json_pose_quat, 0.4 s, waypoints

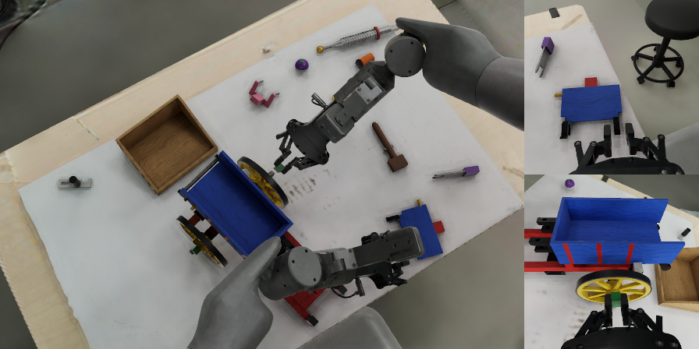R 449 -136 107, -8 86 -51, 91 27 32, 10. L 223 -226 42, -22 -77 -60, -96 28 -1, 18. Camera 189 64 1038, 27 -16 -95, -51 -86 0
{"right": {"position": [0.449, -0.136, 0.107], "rotation": [0.298, -0.454, -0.739, -0.398], "gripper": 0.010}, "left": {"position": [0.223, -0.226, 0.042], "rotation": [0.355, 0.536, -0.717, 0.270], "gripper": 0.018}}

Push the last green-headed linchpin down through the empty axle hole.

{"right": {"position": [0.449, -0.127, 0.101], "rotation": [0.328, -0.467, -0.722, -0.393], "gripper": 0.000}, "left": {"position": [0.223, -0.226, 0.043], "rotation": [0.354, 0.536, -0.717, 0.271], "gripper": 0.017}}
